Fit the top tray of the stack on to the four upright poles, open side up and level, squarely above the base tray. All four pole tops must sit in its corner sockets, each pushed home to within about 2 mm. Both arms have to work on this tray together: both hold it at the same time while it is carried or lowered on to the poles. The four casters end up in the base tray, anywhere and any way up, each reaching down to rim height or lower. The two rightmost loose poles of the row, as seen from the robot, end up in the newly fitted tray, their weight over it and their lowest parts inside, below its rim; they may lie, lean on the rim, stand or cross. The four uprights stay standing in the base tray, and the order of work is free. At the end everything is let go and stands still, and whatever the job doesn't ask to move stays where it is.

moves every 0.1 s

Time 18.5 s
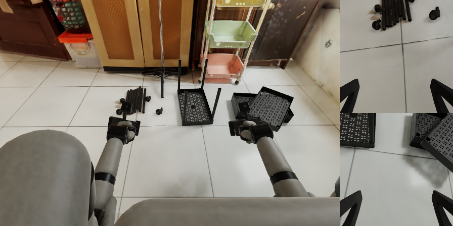C545 R582655384513567573598478503089e571602267 L442654385486565575597523498089e451602267

R492495502500500501495 L510496502499500499495
R486490505499501502495 L519491505499500497495
R472483509499501505486 L535482510499500495486
R462477512499501506489 L543473515499499494489
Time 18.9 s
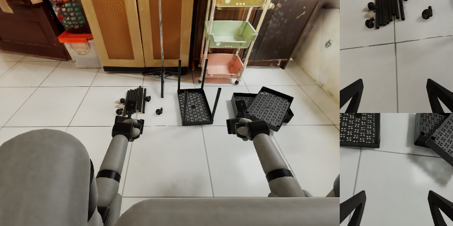C545 R576652385511569571598482502076e568602269 L451652386489568573598519497076e455602269

R456469516500501507482 L552468518499500493482e532499519
R454467517499502507488e468498519 L554468518498500492488e537497520
R452467517499502508481e463496520 L558469517498500491482
R450467517499502509488 L558468517498500492488
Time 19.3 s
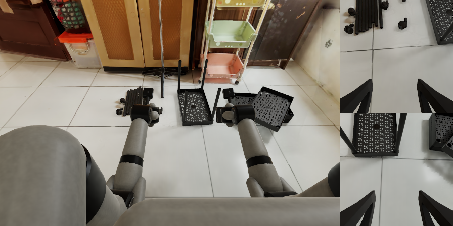C545 R560643390507572569600491499055e558601275 L470642391496571571600509496055e466601276

R457470515499501507485 L548471515498499494485
R464473513499501505492 L543476513498499494491
R474482509499501504491e473493511 L531483509498499496491e531490512
R480490505499501503500e475494507 L524488506498500497500e528492508
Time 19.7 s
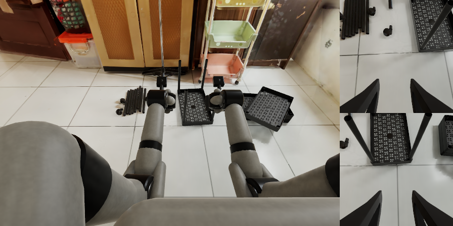C545 R545630395503572569600499498037e547598281 L488631397501572569600502497037e478596283

R488496502 L514494502499500497500
R497503498 L503502498
R502505497 L496505497
R502505498 L496503498
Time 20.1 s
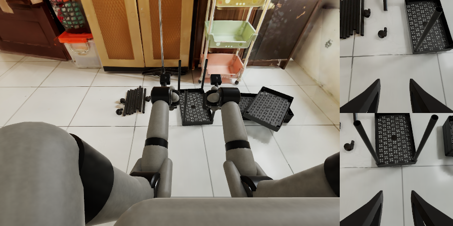C545 R542629396501572570600501498035e544597282 L491630397503572569600500496036e482595284

R503504498 L496503498
R503504498 L498502499
R502502499
R501502499
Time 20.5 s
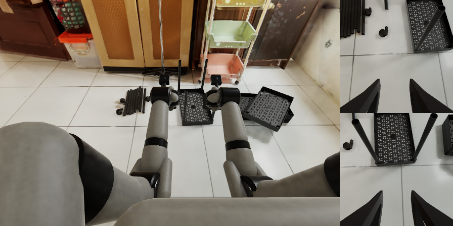C545 R543630396502572569600500497035e544597282 L491631397502573569600500497036e482595284

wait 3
B505499495
B510498491
B514497488
B518496487
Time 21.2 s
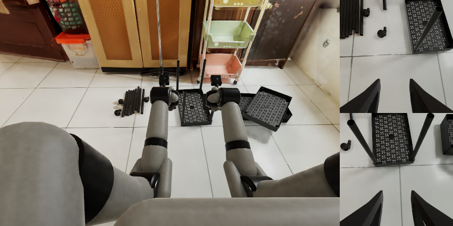C545 R543630396502573569600500497035e544597283 L491631398502573569600500497036e482595285

B519496487
B519496487
B519496487
B519496487
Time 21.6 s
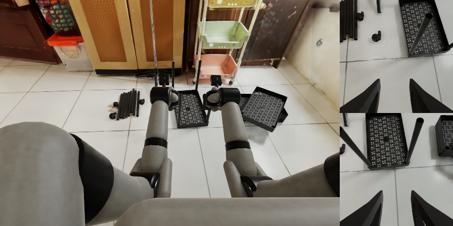C546 R547632396501573569600501498035e549599283 L495632397502573569600500498036e487597284

B519495488
B519495488
B519495488
B519496487
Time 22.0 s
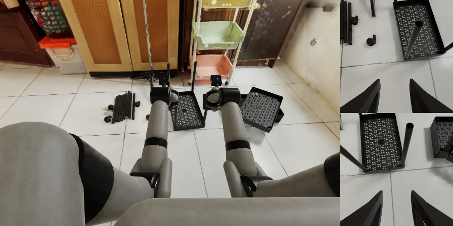C546 R546632394502573569600501497035e547599280 L494633396503573569600500496036e485597283

B519496487
B519496487
B519496487
B519495487
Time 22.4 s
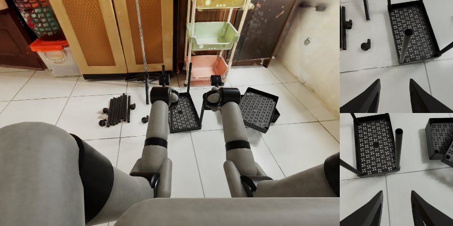C545 R547630395502573569600501496035e547596281 L495630397503573569600500496036e485595284

B519495487
B519495487
B519496487
B519496488
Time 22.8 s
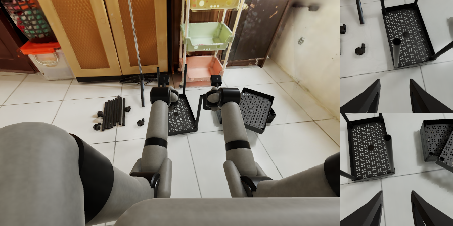C545 R549631395502573569600501496035e549598282 L496632398503573569600500496036e486596284

B519496488
B519496488
B519496487
B519496487
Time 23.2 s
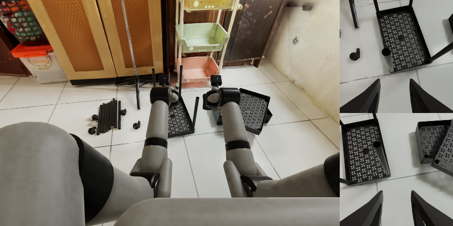C546 R548634395502573569600501496035e548600282 L495634397503573569600500496036e486599284

B519496487
B519495487
B519495487
B519495487
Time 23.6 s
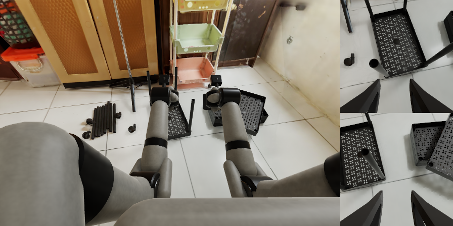C546 R545633394501573569600501498035e547600281 L492633396502573569600500498036e485598282

B519496487
B519496487
B519496488
B519496488
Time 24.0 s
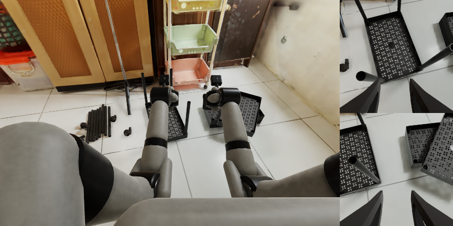C546 R545634394503573569600501496035e544601281 L492634397503573569600500496036e482599284

B519496488
B519496487
B519496487
B519496487
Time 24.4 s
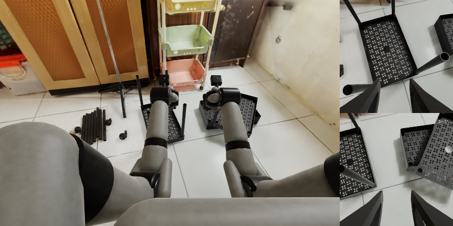C546 R546635395502573569600501497035e547602281 L493636396502573569600500497036e485600283

B519496487
B520496487
B520496487
B520496487
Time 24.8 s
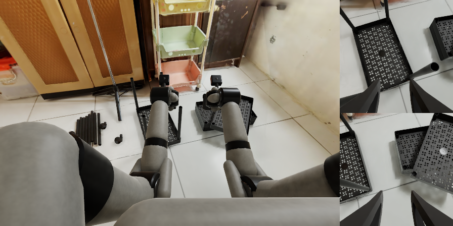C546 R542635394502573569600501497035e544602280 L490635395502573569600500497036e482600282

B519496488
B519496488
B519496488
B519496487
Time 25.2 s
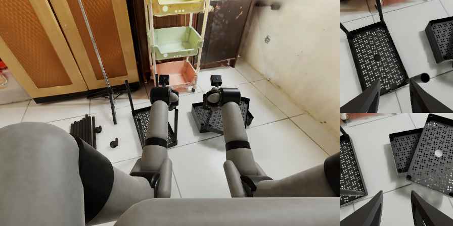C545 R545636393503573569600501496035e545603279 L492636395503573569600500496036e482601282

B519496487
B519496487
B519496487
B519496487
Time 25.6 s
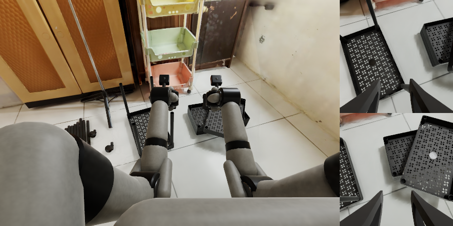C546 R547632394501573569600501498035e549599281 L495633396502573569600500498036e487597282

B519496487
B519496487
B519496488
B519496487
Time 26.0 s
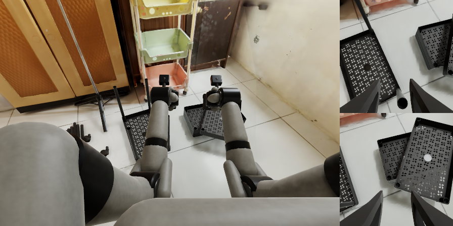C546 R543633398503573569600501495035e542600285 L491633401503573568600500495036e480598288

B519496487
B519496487
B519496487
B520496487
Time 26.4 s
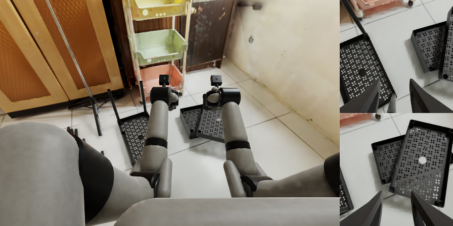C546 R546630391502573569600501496035e547596278 L494630393503573569600500496036e485594280

B520496488
B520496488
B519496488
B519496487
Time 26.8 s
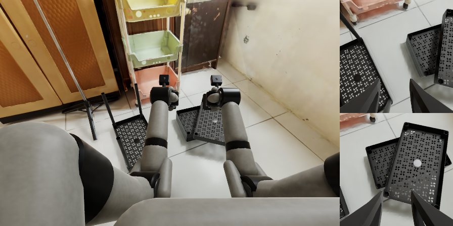C546 R548633398501573569600501497035e549599284 L495633399502573569600500497036e487598286

B519496487
B519496487
B519496487
B519496487
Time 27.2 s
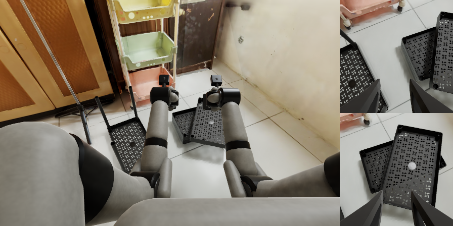C545 R547634396502573569600501496035e547600283 L494634398503573569600500496036e485599285

B519496487
B519496487
B519496487
B519496488
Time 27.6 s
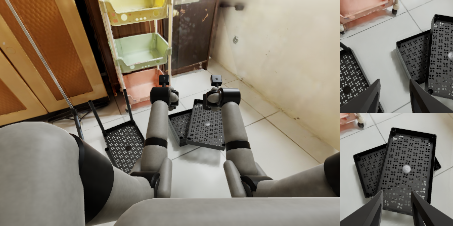C546 R549633394502573569600501496035e549600281 L496633397503573569600500496036e487598283

B520496488
B520496488
B520496487
B519496487
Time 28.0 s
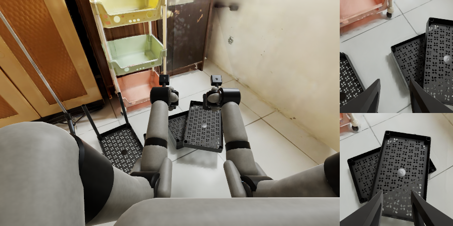C545 R545634395502573569600501497035e547601282 L493635397502573569600500497036e484599284

B519497487
B519497487
B519497487
B519496487
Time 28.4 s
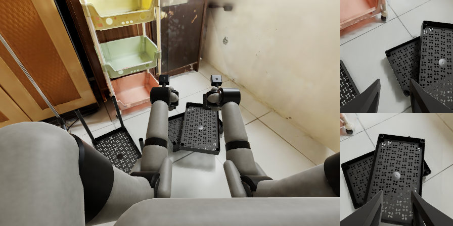C545 R553632394502573569600501497035e553598281 L500632396502573569600500497036e491597283

B519496487
B519496488
B519496487
B520496487
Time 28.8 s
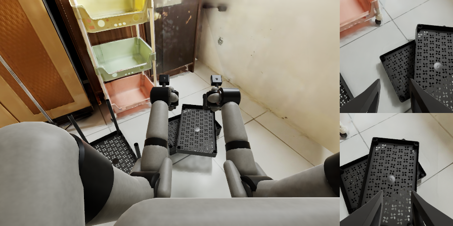C545 R551636395502573569600501496035e552602282 L499636397503573569600500496036e489601284

B520496487
B520497487
B519497488
B519497488
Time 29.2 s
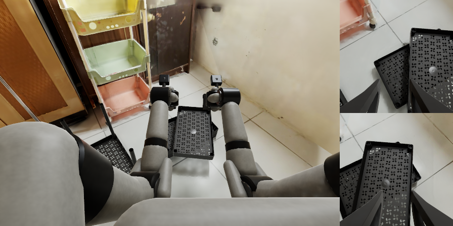C545 R548632396502573569600501497035e549599283 L496633398502573569600500497036e487597285

B519496487
B519496487
B519496487
B519496488
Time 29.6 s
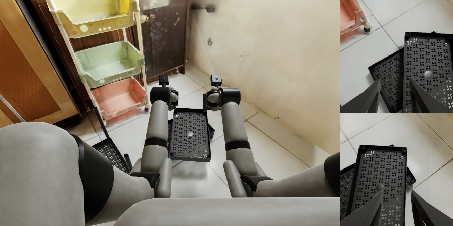C546 R546632395501573569600501497035e548599282 L494633397502573569600500497036e485597284

B519497487
B519497488
B520497487
B520496487
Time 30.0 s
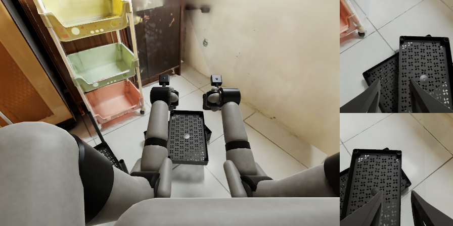C546 R548631397502573569600501497035e548598283 L495632399503573569600500496036e486596285

B520496487
B515497491
B509499495
hold
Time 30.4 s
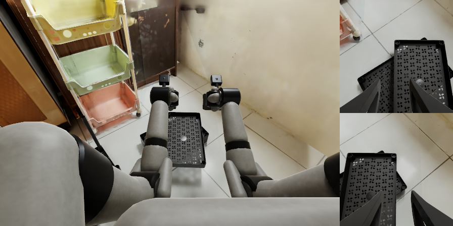C545 R547633396501573569600501497035e549599282 L495633397502573569600500497036e487597284

hold
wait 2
R500507500e500507501 L500507500e500507500
R500514500e500514501 L500514500e500514500
R500520500e500520501 L500520500e500520500
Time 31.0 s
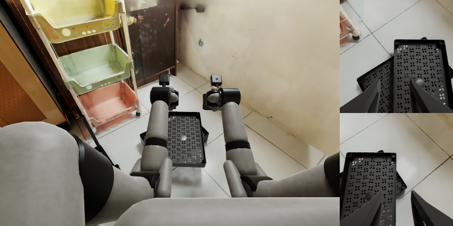C545 R549631400501573569600501498035e551598286 L496632401502573569600500498036e489596288

R500522500e500522501 L500522500e500522500
R500522500e500522501 L500522500e500522500
R500522500e500522501 L500522500e500522500
R500522500e500522501 L500522500e500523500
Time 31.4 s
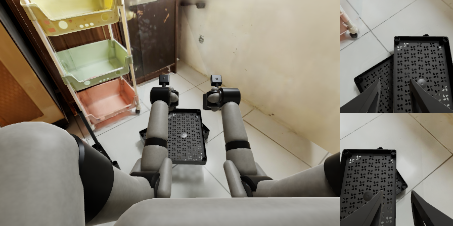C545 R546630397500573569600501499035e550597284 L494631398501573569600500499036e488595285

R500523500e500522501 L500523500e500523500
R500523500e500522500 L500523500e500523500
R500522500e500522501 L500522500e500523500
R500522500e500522501 L500522500e500523500
